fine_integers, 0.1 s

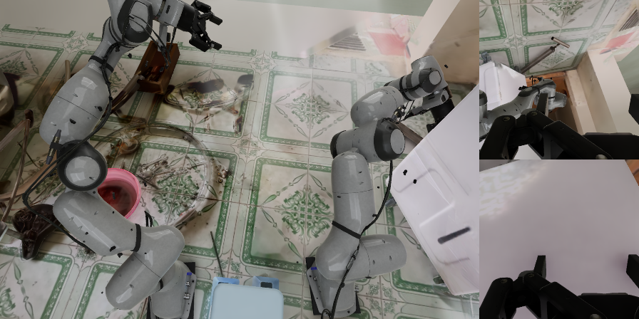R 419 -803 261, -77 -41 -50, 27 -91 32, 89. L 657 74 588, 13 -77 -62, 97 -4 26, 89. Camera -147 34 1214, 48 -1 -88, -4 -100 -1
41886,-80316,26101,24026,1282,-12620,8880,65698,7438,58782,17574,14873,-5691,8880

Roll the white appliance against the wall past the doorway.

41245,-80213,25723,24214,1265,-12696,8841,65698,7438,58782,17567,14870,-5709,8880
